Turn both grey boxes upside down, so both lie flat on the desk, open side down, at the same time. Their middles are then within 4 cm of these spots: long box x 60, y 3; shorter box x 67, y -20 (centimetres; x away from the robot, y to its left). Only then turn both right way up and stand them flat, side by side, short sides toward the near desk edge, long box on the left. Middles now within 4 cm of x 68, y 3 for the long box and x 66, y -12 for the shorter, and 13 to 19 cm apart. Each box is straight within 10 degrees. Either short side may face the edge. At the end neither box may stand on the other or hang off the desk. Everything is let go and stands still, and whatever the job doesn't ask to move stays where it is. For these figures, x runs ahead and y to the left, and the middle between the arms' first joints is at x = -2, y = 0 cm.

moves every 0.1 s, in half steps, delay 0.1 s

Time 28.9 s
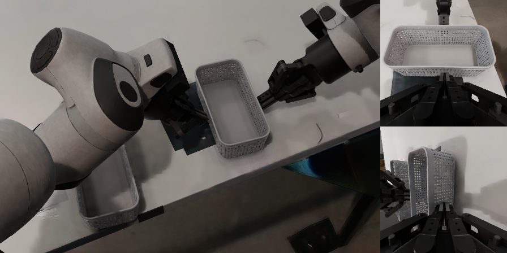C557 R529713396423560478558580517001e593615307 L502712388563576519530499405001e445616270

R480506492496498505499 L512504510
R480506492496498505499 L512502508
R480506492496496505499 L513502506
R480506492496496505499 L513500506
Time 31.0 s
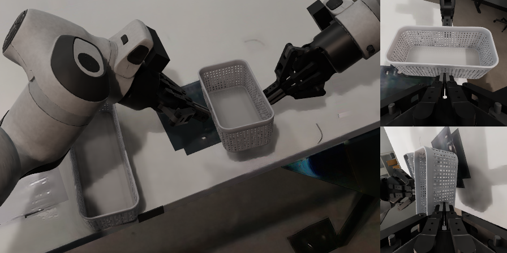C557 R531696388420544459555581479001e595616307 L504698380582557500528460413001e438617269

R500438466426510509499 L536418477449480441499
R498442472426512509499 L535424481448478443499
R495446482427512507499 L534428491448476445499
R491450489427514507499 L532432497447474447499
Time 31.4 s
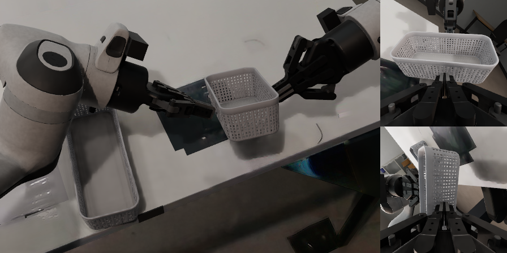C557 R532690384416529455551571452001e597618308 L505691377592538498525436428001e433619269

R487454500427514505499 L530434503447472448499
R483454507428514503499 L527438506445472452499
R481458515429514502499 L526444510443472454499
R479460523429516500499 L525448514444472458499
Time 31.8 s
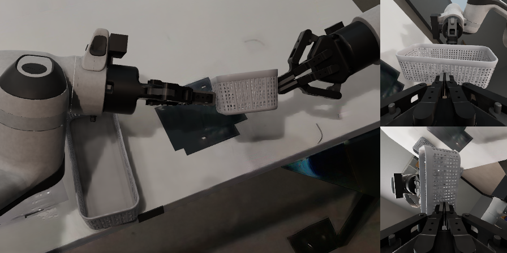C557 R532684386410512458542546422001e599621308 L505685381598515508517412456001e429623269

R478466531432518496499 L524456518443470460499
R477468535433518494499 L525462520442470464499
R479476535433520493499 L526470518441470468499
R476482537434520491499 L525474516442470472499
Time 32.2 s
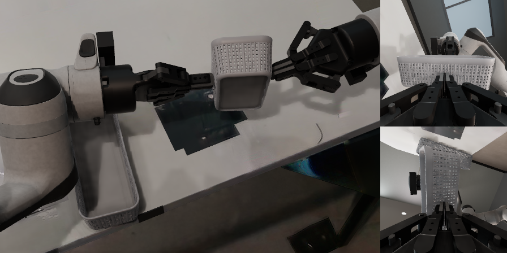C557 R531681391406504466534520408001e600622309 L505682387598504521508402482001e428624269

R477492529435520487499 L521478515440468476499
R476498518434520484499 L518478510440466478499
R477502506435520480499 L516480501439468482499
R478504496435518479499 L517482491438468485499
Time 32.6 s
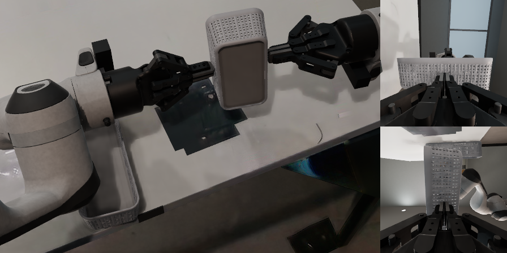C557 R530681398402501479521488403001e600621308 L504683393593501538495401513001e428622268

R481504488437518475499 L518486480436470491499
R482502484438518471499 L518490474437472496499
R480506482438516469499 L519496470436474498499
R483512480439516467499 L519498470435476499499
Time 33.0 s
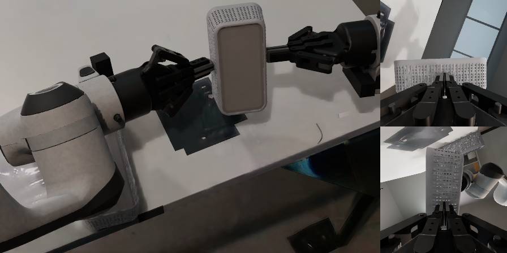C557 R530684400401509490505453412001e598615305 L504685394584513552485413547001e431615266

R483518480441516466499 L519504470433476501499
R485524481442516464499 L519506472435476501499
R485530481443514462499 L518510474434478503499
R484536483441512459499 L518512474434482505499
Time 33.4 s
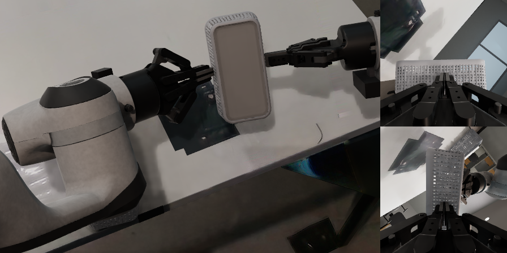C557 R530688400403522496487430430001e594609303 L504690394576533556476434571001e438610265

R484542483442510457499 L520514475433486507499
R485546481442506456499 L520516477433488509499
R484550483443504454499 L520520481434488510499
R484550485443502454499 L519522485434490510499
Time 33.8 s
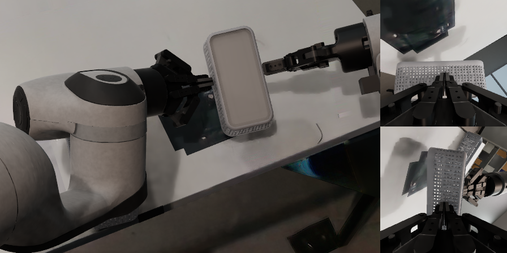C557 R530696399408539494468417454001e589607302 L504697393569556546472462588001e447607265

R485548487449498455499 L520518487439494509499
R484546491452496458499 L519514491442496506499
R483550495459494463499 L518512495451498504499
R482560497464494468499 L516518501458498502499
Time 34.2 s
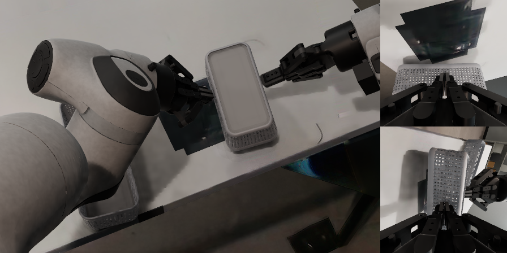C557 R530700399416552487453416472001e585608303 L504702391564570531470485594001e454609267

R484566499470492476499 L518526503468500501499
R484568497474492482499 L519530506473500498499
R486558498481492488499 L521522506483500495499
R487544496486492492499 L521512506489500495499
